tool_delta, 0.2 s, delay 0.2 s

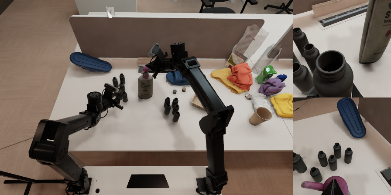R 16 585 598, -82 44 36, 40 0 92, 0. L -146 745 526, 49 37 79, 85 1 -53, 31. Camera 863, 1 82 57, 100 -2 0

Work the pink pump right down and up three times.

R500500500 L517544509501489497469
